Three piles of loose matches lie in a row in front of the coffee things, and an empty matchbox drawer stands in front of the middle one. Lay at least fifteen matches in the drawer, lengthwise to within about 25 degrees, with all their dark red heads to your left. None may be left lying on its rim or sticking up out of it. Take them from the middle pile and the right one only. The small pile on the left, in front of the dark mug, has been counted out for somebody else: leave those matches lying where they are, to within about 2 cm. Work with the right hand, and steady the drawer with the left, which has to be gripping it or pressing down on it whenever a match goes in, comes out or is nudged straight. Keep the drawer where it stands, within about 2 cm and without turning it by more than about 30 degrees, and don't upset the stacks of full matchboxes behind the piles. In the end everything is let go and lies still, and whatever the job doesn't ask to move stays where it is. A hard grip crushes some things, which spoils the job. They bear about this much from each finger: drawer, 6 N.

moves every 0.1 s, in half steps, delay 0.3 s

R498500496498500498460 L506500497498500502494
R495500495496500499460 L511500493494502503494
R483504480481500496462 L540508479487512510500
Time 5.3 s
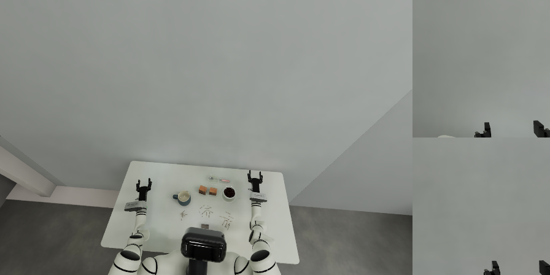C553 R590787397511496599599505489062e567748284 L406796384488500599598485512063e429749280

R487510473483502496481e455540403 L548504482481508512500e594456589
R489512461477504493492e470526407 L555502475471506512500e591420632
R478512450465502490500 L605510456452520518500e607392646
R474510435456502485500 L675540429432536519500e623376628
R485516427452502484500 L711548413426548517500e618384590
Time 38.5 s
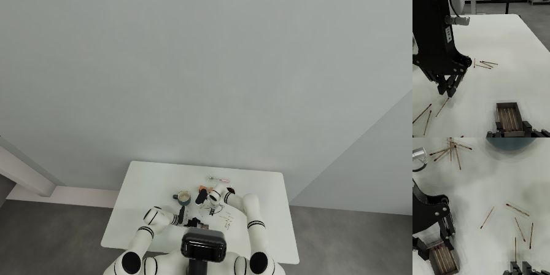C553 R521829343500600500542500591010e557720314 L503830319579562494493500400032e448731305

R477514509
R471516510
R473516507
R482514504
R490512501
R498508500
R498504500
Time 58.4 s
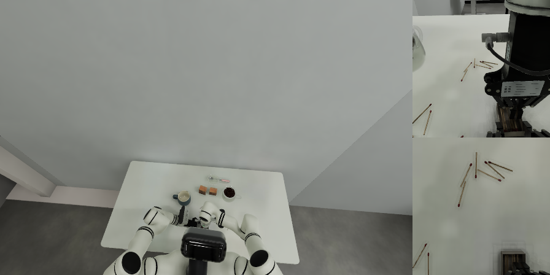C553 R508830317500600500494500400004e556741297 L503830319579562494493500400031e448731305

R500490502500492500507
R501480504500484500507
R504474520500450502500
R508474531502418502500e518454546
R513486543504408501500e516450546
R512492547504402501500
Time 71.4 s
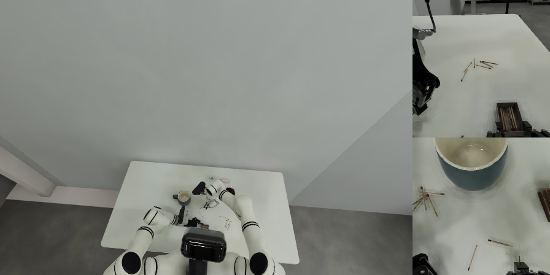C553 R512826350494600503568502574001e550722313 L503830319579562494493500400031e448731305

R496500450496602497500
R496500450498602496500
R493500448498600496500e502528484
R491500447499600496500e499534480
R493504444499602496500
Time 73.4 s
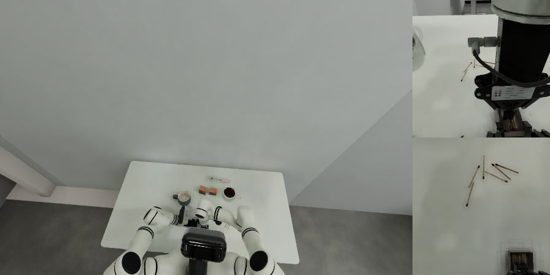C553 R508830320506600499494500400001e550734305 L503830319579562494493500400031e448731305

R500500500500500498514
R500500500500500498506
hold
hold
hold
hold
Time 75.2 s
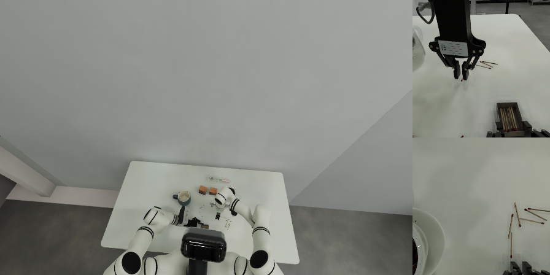C553 R529828337501600500470500405010e568731306 L503830319579562494493500400031e448731305

hold
R514506498
R526514495
R529518492
R525518493
R514514496
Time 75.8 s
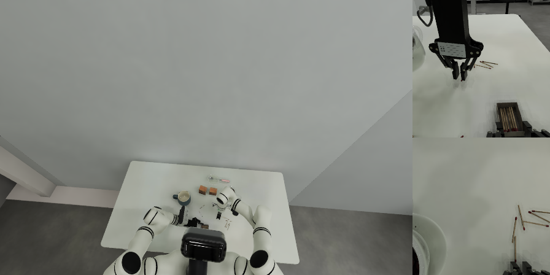C553 R531830337500600500468500405010e569732305 L503830319579562494493500400031e448731305

R506512499
R502508500
R500506498
R500504500500500500495
R500506500500500500495
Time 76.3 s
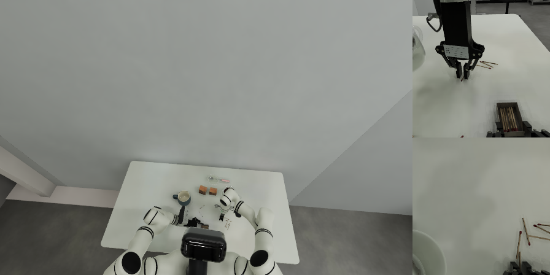C553 R535833336500600500468500405010e572733303 L503830319579562494493500400031e448731305

R500504498500500500495
R500504498
hold
hold
hold
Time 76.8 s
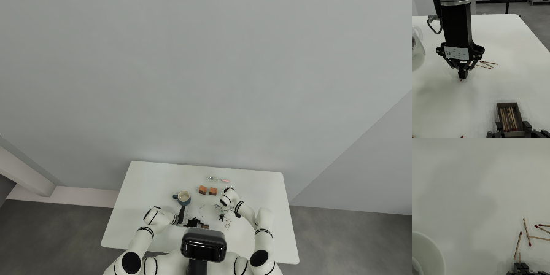C553 R535834336500600500468500405002e572733303 L503830319579562494493500400031e448731305

R500502498500498500508
R500492498
R500480498
R480472488500494500500
R459472477500490500500
R422484455500478500500
R395496439500470500500
R385502434500470502500
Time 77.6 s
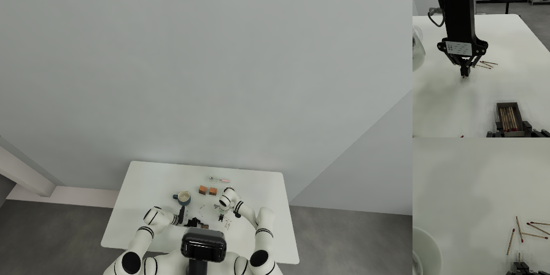C553 R532829333500600500471500404002e570733303 L503830319579562494493500400031e448731305

R393504439500474502500
R430504458500482502500
R461504479500490500500
R487504496
R496502497
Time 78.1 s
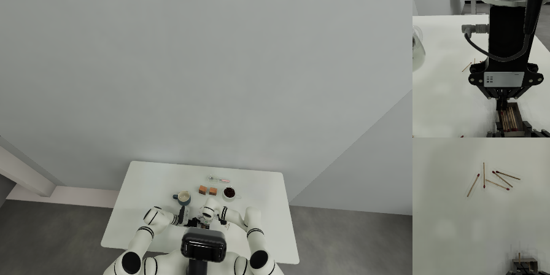C553 R508830319499600500492500400002e558735304 L503830319579562494493500400031e448731305

hold
hold
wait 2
R500500500500498500514
R498500500500498500505
hold
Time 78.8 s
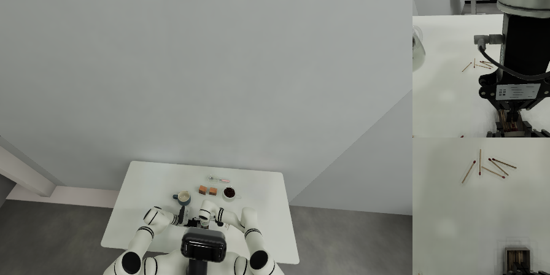C553 R507830319500600500493500400002e555736303 L503830319579562494493500400031e448731305

hold
hold
hold
hold
hold
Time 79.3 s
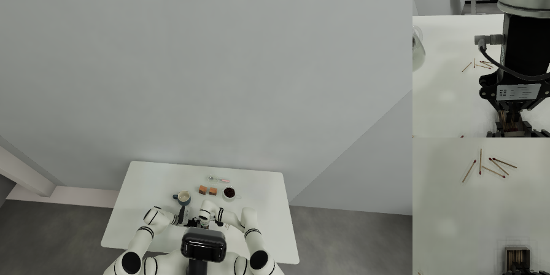C553 R507830318500600500494500400004e555736304 L503830319579562494493500400031e448731305

R504490501500494500506
R508480503500488500506
R530476510502454500505
R545474519502422500500
R558484525502412500500
R558494527502408500500
R562498524500408500500
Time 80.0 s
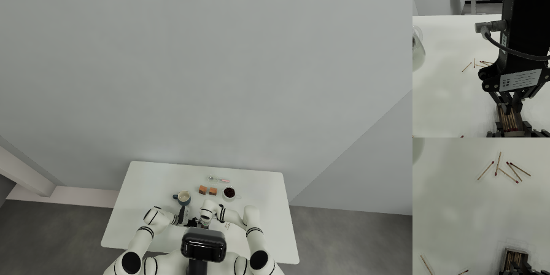C553 R510827319500600500521500402010e559733305 L503830319579562494493500400031e448731305

R560496525500408500500
R560496527502408500500
R558496525502406500500
R560496525502408500500
R560496525502408500500e542476495
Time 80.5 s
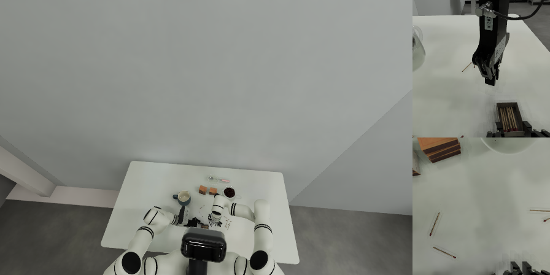C553 R525826324500600499594500466010e572724309 L503830319579562494493500400031e448731305

R560498525500408500500e539480493
R559502519500410500500
R557510519502418500500
R555516517500424500500
R536516514500454500500
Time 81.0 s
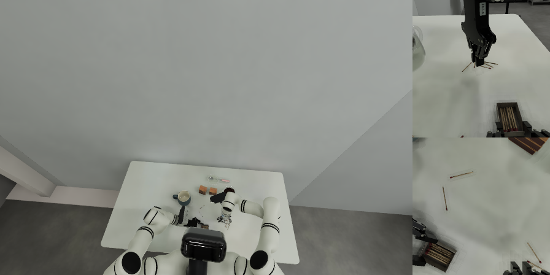C553 R538826329500600500588500548010e580718310 L503830319579562494493500400031e448731305

R521514509500482500500e509514489
R506508503500492500500e505514489
R503504496
hold
hold
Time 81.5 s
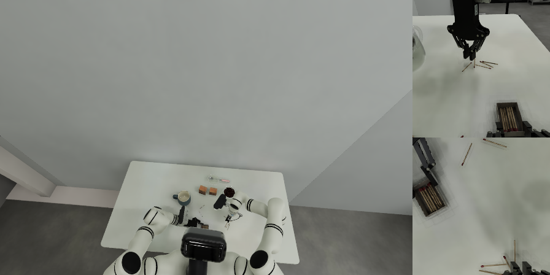C553 R547829332500600500555500583010e585716308 L503830319579562494493500400031e448731305

hold
hold
hold
hold
hold
R489506507
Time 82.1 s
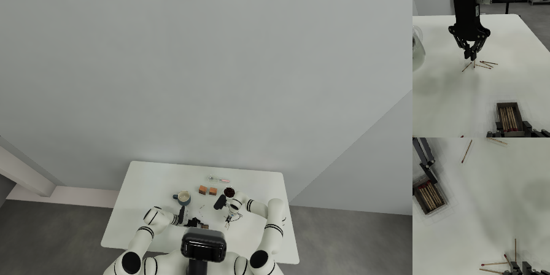C553 R547829332500600500555500583010e584717308 L503830319579562494493500400031e448731305

R476514515
R472518518
R473518513
R483514508
R490510503
R498506500
R498504500
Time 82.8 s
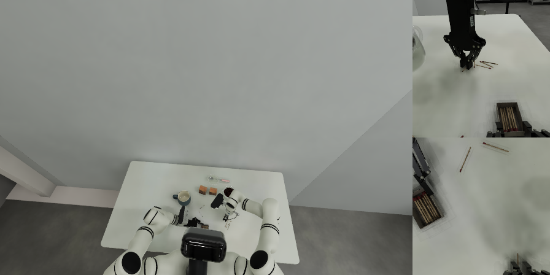C553 R543833335500600500555500583010e579720309 L503830319579562494493500400031e448731305

R500504500500500500495
R500506502500500500495
R502506502500500500495
R502504500
hold
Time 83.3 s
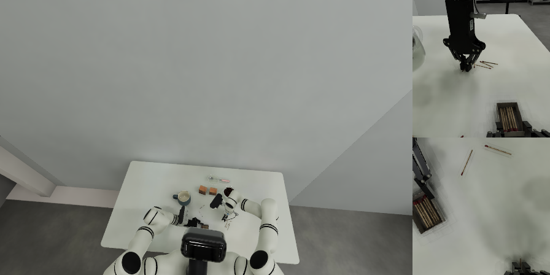C553 R542834335500600500555500583002e578721309 L503830319579562494493500400031e448731305

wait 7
R502492500
R502480500
R494472497500520500500
R483470496502542500500
R468482490502570498500
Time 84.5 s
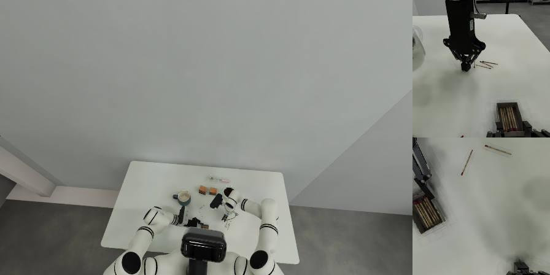C553 R542833334500600500555501583001e578721309 L503830319579562494493500400032e448731305

R458494483500594498500
R445500477500600502500e472538489
R444502475500600502500e472544485
R450506470498600500500
R448504470498602500500
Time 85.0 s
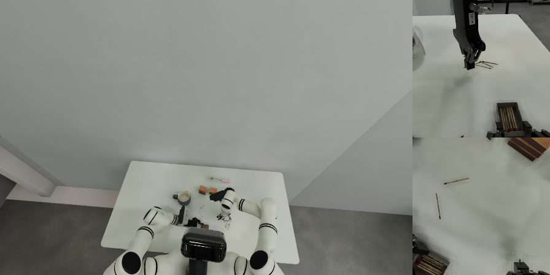C553 R535828332500600501595499532001e576721309 L503830319579562494493500400032e448731305

R446502473498602500500
R448502472498600500500
R448504472500600500500
R448506472500602500500e454542472
R452508472498594500500e456538471
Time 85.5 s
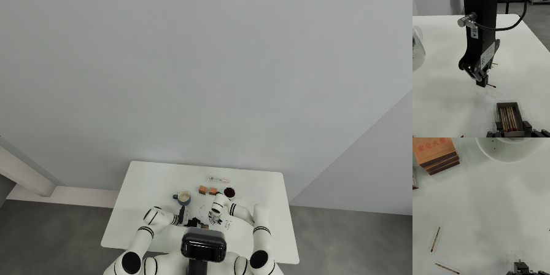C553 R520828326500600501571500430001e566732305 L503830319579562494493500400032e448731305

R456510471498586500500
R469508480498554500500
R482508486498524502500
R495504495500510500500
Re501492508
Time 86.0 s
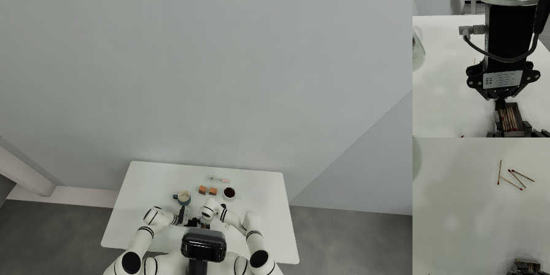C553 R510830321500600500498500400001e557739300 L503830319579562494493500400032e448731305

Re501490510
R501500506
R502500504
hold
hold
